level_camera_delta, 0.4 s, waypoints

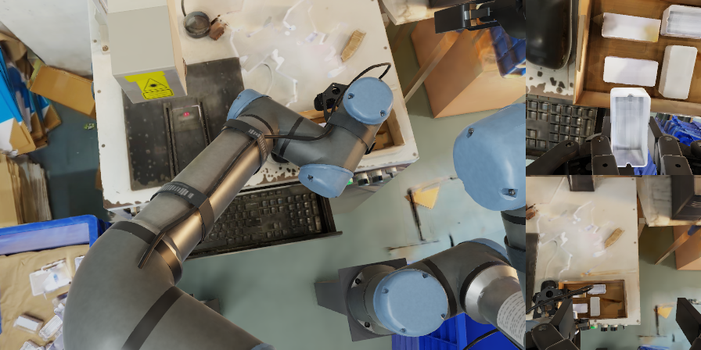R 289 512 356, -7 88 46, 98 -2 18, 87. L 166 908 280, 0 100 2, 95 -1 31, 31. Camera 1013, 0 97 25, 100 0 0

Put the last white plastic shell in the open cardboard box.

R500500500 L596489564498512500469
